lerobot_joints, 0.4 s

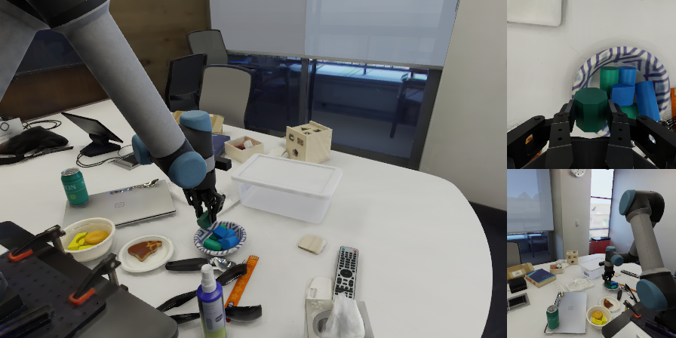R joints -205 -52 118 -157 -90 -25, 527 -97 90, 0 0 -100, 0 -100 0, 35. Camera -69 -619 641, 76 46 -46, 51 -86 -2
{"j1.pos": -204.9, "j2.pos": -51.6, "j3.pos": 118.3, "j4.pos": -156.8, "j5.pos": -90.0, "j6.pos": -24.8, "grip.pos": 41}

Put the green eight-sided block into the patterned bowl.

{"j1.pos": -205.0, "j2.pos": -50.7, "j3.pos": 117.9, "j4.pos": -156.9, "j5.pos": -89.9, "j6.pos": -25.2, "grip.pos": 0}
